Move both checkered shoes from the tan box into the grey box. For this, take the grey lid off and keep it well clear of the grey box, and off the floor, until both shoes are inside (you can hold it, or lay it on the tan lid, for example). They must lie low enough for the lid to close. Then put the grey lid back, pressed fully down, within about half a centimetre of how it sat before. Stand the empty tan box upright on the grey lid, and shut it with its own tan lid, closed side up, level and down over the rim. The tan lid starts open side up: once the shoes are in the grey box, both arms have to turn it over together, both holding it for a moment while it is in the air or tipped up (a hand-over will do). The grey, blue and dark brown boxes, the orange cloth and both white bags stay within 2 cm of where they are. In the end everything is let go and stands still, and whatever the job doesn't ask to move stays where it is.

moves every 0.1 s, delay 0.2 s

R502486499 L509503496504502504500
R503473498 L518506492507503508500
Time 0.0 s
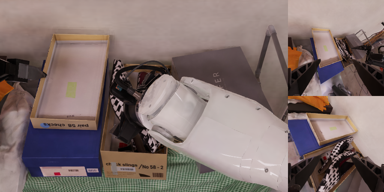C554 R490687378467578553553468579088e566613292 L442660379558571540581454464089e414608275

R509455498500504502500 L532507484511505512489
R515446497499509503500 L539507480515507515489
R521453499499516505500 L544508476516509516486e508472472
R523465499498520506500 L543508477516508517492e513474477
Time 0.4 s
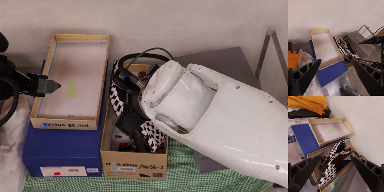C554 R493675377469579553557470577089e568609289 L450664376549574546585472455082e413603269

R524479497496521506484e502483486 L543510477515508518489
R522483498497521507483e498481485 L545509477516508518493
R525486499497522505483 L544511478516508518500
R525487498496522506491 L545513478515509518500
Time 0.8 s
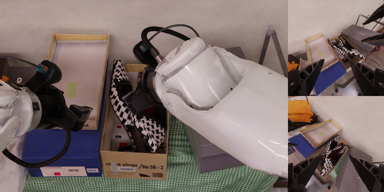C554 R502663376477579558579480558078e571603283 L467668369536572559583505444067e418594261

R524486499497522506488 L545515480515508518500
R525485500497522506492 L547516480515508518500
R525485500497522506488 L548519481515508519500
R525485500497522506492 L548521483514508519500
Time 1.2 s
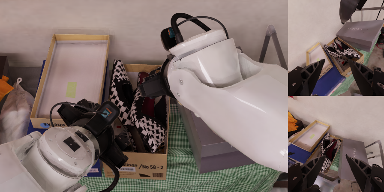C554 R511658376488580559593489534063e570598279 L482672363526565571574534442065e428588259

R520488499498517504491 L550523484514509519500
R515490500499513503495 L551523486515509519500
R505496499499507504500e521526517 L553526488515509519500
R497501499499501504500e512519512 L555527490514508519500
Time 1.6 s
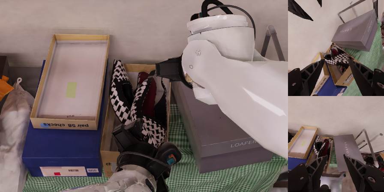C554 R522652375501582557600497503049e571597277 L503678357518551584553567448065e453587266

R496502500 L556527491514508519500
R499502500 L557527492515509519500e555540519
L559528493514508518500e547547520
Re505513508 L561532493512507515500
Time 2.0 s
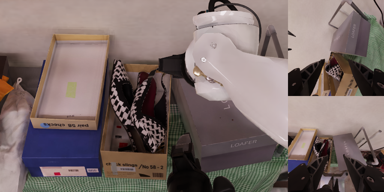C554 R523652375500583556600500499048e576604282 L523685355515535593527589462065e479596271

Re506516510 L552525497507505508500
R497502499 L540525500e501542529
R498501499 L520512502e497524517
L505508500
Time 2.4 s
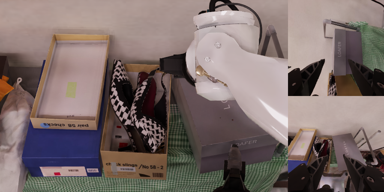C554 R523652375500583556600500499048e578607283 L545694354517523596507597475065e490614280

hold
hold
hold
L502502510
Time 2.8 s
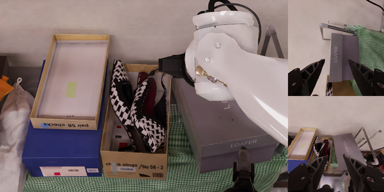C554 R523652375500583556600500499048e578607284 L548696354517524595508596474065e490619284

L503505520
L502507525500500501495e489518516
L503508524500501501495e486521518
L499509517
L499506510
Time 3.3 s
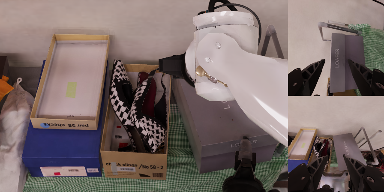C554 R523652375500583556600500499048e578607284 L550697362518523596507597475062e488623287

L500502504499500500460e492508507
L500501501499500500460e492507507
L498501501499499499460
L498502501500499500460
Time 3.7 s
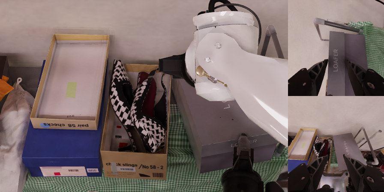C554 R523652375500583556600500499048e578607284 L550699365519524595507596474046e486627290

L498502501500499500460
L498502501500500500460
L498501500
L498501500
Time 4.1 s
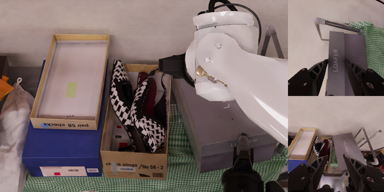C554 R523652375500583556600500499048e578607284 L550699365518524595508596474046e485628291

L498501500
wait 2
L499495501
L499489502
L499478503e484494506
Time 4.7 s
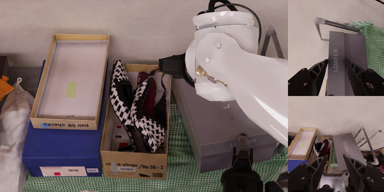C554 R523652375500583556600500499048e578607284 L550699365519524595508596474046e484627291

Re502508505 L499470504e480492507
Re502510506 L498466505
R498501500 L498463504
L495451506
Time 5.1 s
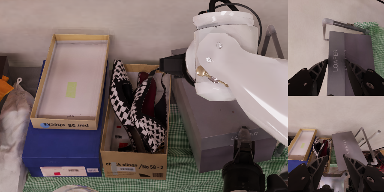C554 R523652375501582557600500499048e578608284 L549691366518525595507596473046e479624292

L493445506
L474451505
L456463502
Re500506504 L441480499
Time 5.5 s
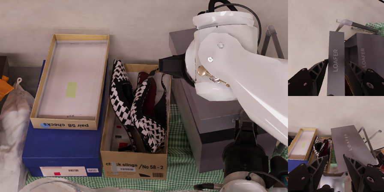C554 R523652375500583556600500499048e579610285 L546675367518526595507596473046e472613290

Re500507504 L436488498501499500490e454473486
L433493498e454477484
L434491498
L434493497
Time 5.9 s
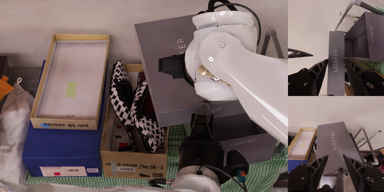C554 R523652375500583556600500499048e579611286 L523669366518525595507596473046e455603285

L435494497500499501490
L434494497
L434492497
R490510499500497497500 L434493497
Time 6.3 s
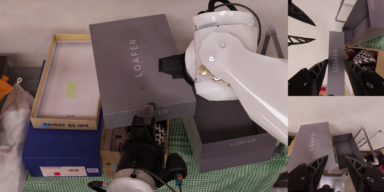C554 R523652375500583556600500499048e579611286 L501669364518526595506596473045e438598279

R481519499500493495500 L435492497
R465534496500487493500 L435493497
R459542495500484491500 L435492497
R454547493499483490500 L435492497
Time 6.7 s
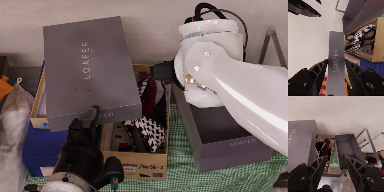C554 R518656375500582557600496506048e576613288 L471668362518527595505596472045e418596264

R455546494500483490500 L435491497502499500490
R462549500500486491500 L446491498
R468554504499488493500 L457490500
R483547509499494496500 L478492501
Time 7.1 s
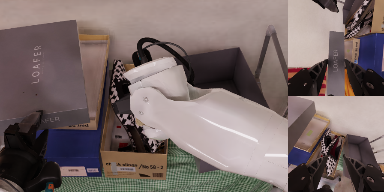C554 R503671374498581558595483526048e569617293 L449669360518527594506596472045e408596251

R494538510 L492494502
R499520507 L500496501
R499508501 L500497501
L500497501
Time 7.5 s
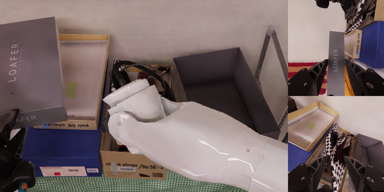C554 R495690378498582558591477535048e561626298 L438667360517526595506596473045e406596245

L500497501
L500498501
hold
hold
hold
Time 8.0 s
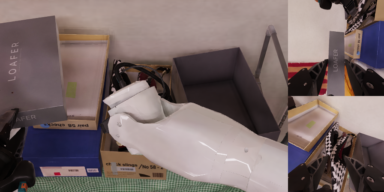C554 R495691378498582558591477535048e560627298 L438666360517525595506596473045e406596245

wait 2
R500510507
R500521514
R501529517
R500529517
R501520511
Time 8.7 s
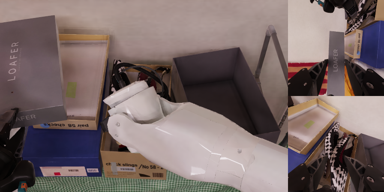C554 R494695382497581558591477536048e559629299 L438666360517525595506596473045e406596245

R501512505
R501504502500501500460e496497500
R500503500500500500460e498496499
R501500500500500500467
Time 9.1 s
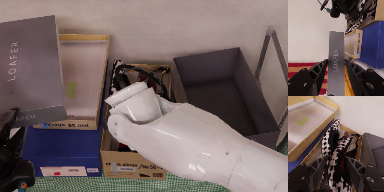C554 R494702386498582558591478535041e555634300 L438666360517525595506596473045e406596245

R501500500500500500470
R501500500500500500470
R501500500500500500470
R501500500
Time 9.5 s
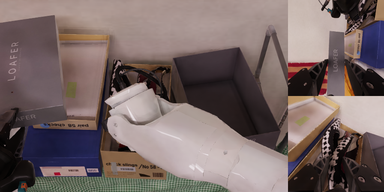C554 R494702386498582558591478535031e555633300 L438666360517525595506596473045e406596245

R501500500
R501500500
R500500500
R500492501
R500484502
R499471504
R498463505
R498452508500503505490
R499444509499504509490
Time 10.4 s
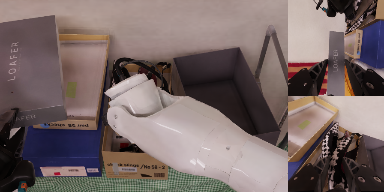C554 R494695386498582557591478536031e555630299 L438666360517525595506596473045e406596245

R518453511499507514490e517477491
R535467510499510518490e536482490
R553485511498512518490
R552495507497510520490
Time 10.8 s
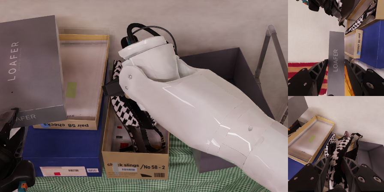C554 R497678389489582556595493529031e559623297 L438666360517525595506596473045e406596245

R552501506497510520490
R552501506497510520490
R541501505497508517490
R533500504498507513490
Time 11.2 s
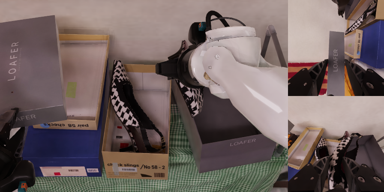C554 R519675393475579555597521514031e578624293 L438666360517525595506596473045e406596245

R515499502499503507490
R505499501
R497499500
R498499500
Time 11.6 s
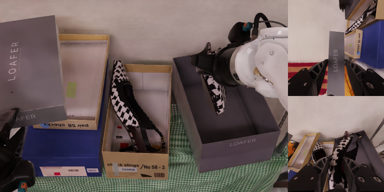C554 R531676395468577556594535506031e588627289 L438666360517525595506596473045e406596245

R498499500
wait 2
R499512501498502503490
R500524502495505505490
R503538503492507506490
R503542504492507506490
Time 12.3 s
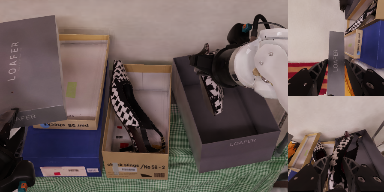C554 R530678395466577555593538504031e588629290 L438666360517525595506596473045e406596245

R503541501494506505490
R502535499497504504490
R501529496500502503490
R503526495502501501490
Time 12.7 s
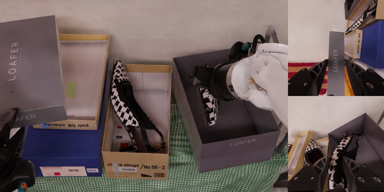C554 R530693396465578551589545493031e587635292 L438666360517525595506596473045e406596245

R501519495502500501490
R501513496
R501506498501500500514
R501503499500500500513
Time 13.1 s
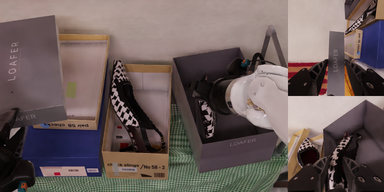C554 R531701395464576553588547493031e590639291 L438666360517525595506596473045e406596245

R501502499500500500511
R502501500
R501502499
R501502499
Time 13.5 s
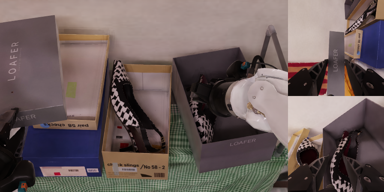C554 R530702394463576554588547493042e590639291 L438666360517525595506596473045e406596245

R502502499
R502502499
R502502499
R501502499
R501502500
R501502500
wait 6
R504493494
R507485489
R511465480500499499500
R511451473501498498500
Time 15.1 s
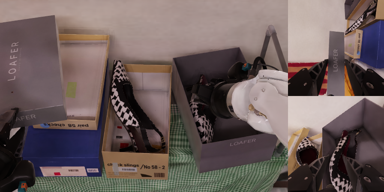C554 R532701393464576554588547493042e592638289 L438666360517525595506596473045e406596245

R490460477505491492500
R468480481508485485500
R454495483508482482505
R455499486508483482505
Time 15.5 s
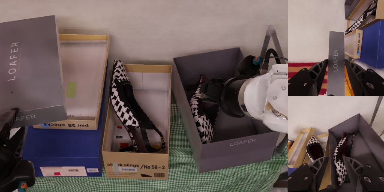C554 R534688385466577554591542498042e598632284 L438666360517525595506596473045e406596245

R456502487507483481505
R455502487507483481500
R456501488508483482500
R457501488508483482500
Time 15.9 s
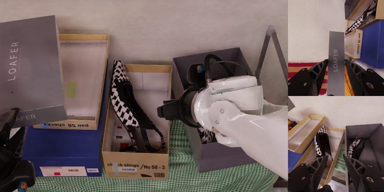C554 R514688378474579555595511528047e587626289 L438666360517525595506596473045e406596245

R457512494507484483500
R457521500507484484500
R474530509503491490500
R488532515500498497500
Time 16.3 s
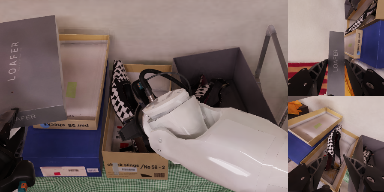C554 R496691375480578559585483550048e574624294 L438666360517525595506596473045e406596245

R500520512
R500507503
hold
hold
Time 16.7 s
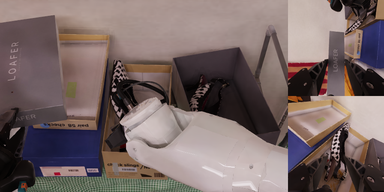C554 R491700379482579559581478554048e565628298 L438666360517525595506596473045e406596245

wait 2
R498509507
R496519514
R498527517499499500500
R498526517
R500518512
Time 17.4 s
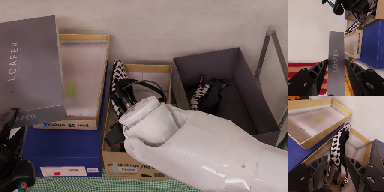C554 R490705383481578559581478554048e562631299 L438666360517525595506596473045e406596245

R499511506
R500504503500500500460
R501502501500500500460
R501501500500500500464
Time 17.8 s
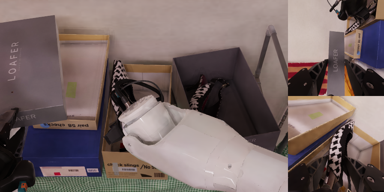C554 R489710387481579559581479555048e558635300 L438666360517525595506596473045e406596245

R501501500500500500464
R501501500500500500465
hold
hold
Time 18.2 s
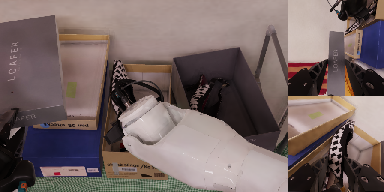C554 R489711387481578559581479555037e558635300 L438666360517525595506596473045e406596245

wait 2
R501492502
R501483503
R499466507
R497454511
R497440514502502500490
R498433514502504500490
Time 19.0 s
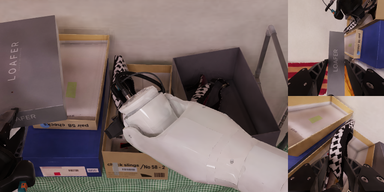C554 R490704388481579558580479555037e558632300 L438666360517525595506596473045e406596245

R520444512503506500490
R543462509503507500490e520472488
R561482505501508499490e533476487
R565490503502508499490
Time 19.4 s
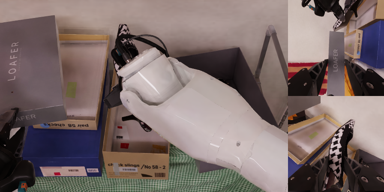C554 R495683392485579560584477550037e558623297 L438666360517525595506596473045e406596245

R567496501502508499490
R565497500502507499490
R565496500502507499490
R565497500502507500490e529490482
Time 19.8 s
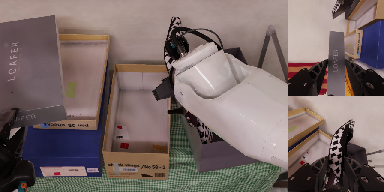C554 R518681394493578562588476541037e571618293 L438666360517525595506596473045e406596245

R552496501501506500490e520490485
R543495501501505499490
R520496501
R507497501
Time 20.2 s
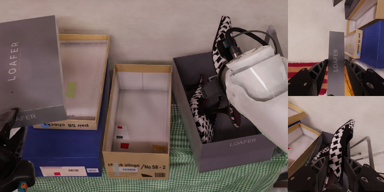C554 R545681394500577564591474532037e584615286 L438666360517525595506596473045e406596245

R497496501
R498496501
R498496501
R498495501
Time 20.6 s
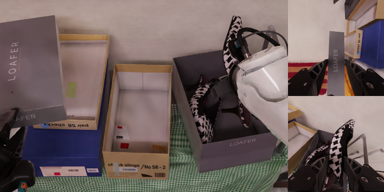C554 R549681394501577564592474530037e586616285 L438666360517525595506596473045e406596245

R499495502
R499496502
R499496501
R498496501
R498496501
R499496502
R499496502
R499508500502501499490
R499521497504503498490
R499537493503503498490
R500542492503503497490
R500541493502503498490
R499538494500503499490
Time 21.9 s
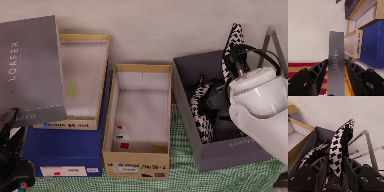C554 R550690393506573568592470525037e587619286 L438666360517525595506596473045e406596245

R500531497497502500490
R498526498495500501490
R500516501496500501490
R500510501497501501490
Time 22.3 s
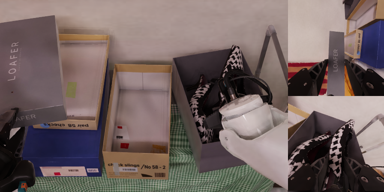C554 R550704390509574567592469522037e586624289 L438666360517525595506596473045e406596245

R499503502499501501514
R498499501500500501513
R498497501501500500511
R498497501
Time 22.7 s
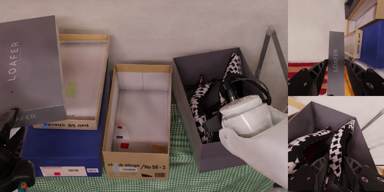C554 R550710390509577563593471523037e585626290 L438666360517525595506596473045e406596245

R498498501
R498498501
R498498501
R498498501
